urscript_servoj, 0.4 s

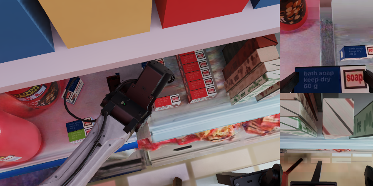R joints -22 64 91 -92 -10 -20, 192 -358 304, 44 0 -90, 0 -100 0, 98. L joints -49 108 87 -39 -28 -41, 364 13 145, 64 -3 -77, -1 -100 3, 68. Camera 130 41 885, 24 -6 -97, -23 -97 0
servoj([-0.3887, 1.1176, 1.5888, -1.6113, -0.1684, -0.3522]) # right
rq_move(0) # right
servoj([-0.8517, 1.8817, 1.5153, -0.6778, -0.4824, -0.7194]) # left
rq_move(79) # left

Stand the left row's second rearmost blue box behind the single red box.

servoj([-0.9268, 2.1150, 1.7781, -0.7836, -0.5344, -0.7868]) # left
rq_move(91) # left
